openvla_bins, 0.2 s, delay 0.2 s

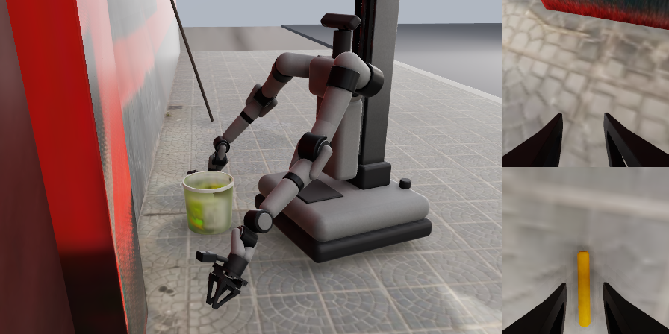R -192 131 2142, -26 93 26, -26 -33 91, 31. L -98 353 1272, -51 83 -22, -48 -7 87, 35. Base. Camera 876, 0 -94 -34

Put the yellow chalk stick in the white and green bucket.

128 128 129 128 128 128 0 128 128 128 128 128 128 96 128 128 128
